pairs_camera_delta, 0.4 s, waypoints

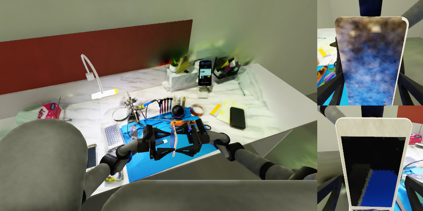R 71 147 651, -99 10 -11, -15 -72 68, 84. L 48 150 646, 99 -9 12, 15 71 -69, 70. Base. Camera 721, 0 -70 -72

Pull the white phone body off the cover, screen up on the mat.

R: position x=+1 y=+1 z=+1 rotation rx=-0.2 ry=+0.2 rz=-0.1 grip=-1 | L: position x=+0 y=+0 z=+0 grip=-4 | base forward=+0 left=+0 turn_left=+0.0
